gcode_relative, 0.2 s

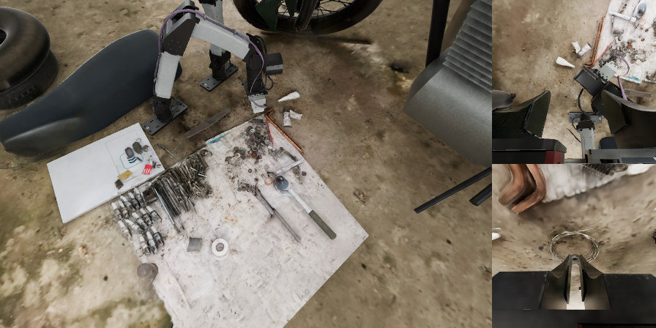R 218 151 29, 5 1 -100, -56 -83 -4, 12. L 281 209 362, 61 4 -79, 0 -100 -5, 87. Camera 667 -390 772, -30 34 -89, 74 67 0

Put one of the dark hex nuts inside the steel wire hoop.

T1 G91 G1 X0.0 Y-2.1 Z-7.2 A-1.0 B0.7 C-0.3 S0.0
